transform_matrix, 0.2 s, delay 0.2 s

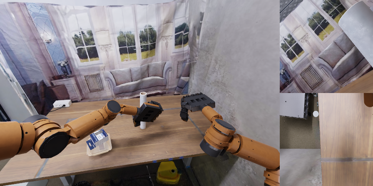R 716 -313 195, 0 1 -100, -82 57 0, 106, tips -94 -61 159, -145 -172 148, -121 -193 144, -37 -90 42, -19 -109 35. L 801 -30 200, 94 34 -3, 35 -93 13, 27, tips -100 72 151, -107 126 143, -72 130 138, -37 90 42, -18 109 35. Base. Camera 87 -1 695, 88 0 -47, 0 -100 1
right matrix: -0.571 -0.821 0.004 0.716 -0.821 0.571 0.008 -0.313 -0.009 0.001 -1.000 0.195; gripper: 0.106; thumb: -0.094 -0.061 0.159; index: -0.145 -0.172 0.148; middle: -0.121 -0.193 0.144; ring: -0.037 -0.090 0.042; little: -0.019 -0.109 0.035
left matrix: -0.014 0.346 0.938 0.801 0.130 -0.930 0.344 -0.030 0.991 0.127 -0.033 0.200; gripper: 0.027; thumb: -0.100 0.072 0.151; index: -0.107 0.126 0.143; middle: -0.072 0.130 0.138; ring: -0.037 0.090 0.042; little: -0.018 0.109 0.035
base: 0.000 0.000 0.000

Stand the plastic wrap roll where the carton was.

right matrix: -0.570 -0.822 0.003 0.715 -0.822 0.570 0.007 -0.313 -0.007 0.001 -1.000 0.195; gripper: 0.105; thumb: -0.093 -0.061 0.159; middle: -0.121 -0.194 0.144; ring: -0.037 -0.091 0.043
left matrix: -0.018 0.345 0.939 0.802 0.131 -0.930 0.344 -0.030 0.991 0.129 -0.029 0.199; gripper: 0.022; thumb: -0.099 0.072 0.151; index: -0.107 0.127 0.143; middle: -0.072 0.129 0.138; ring: -0.037 0.091 0.042; little: -0.018 0.109 0.034
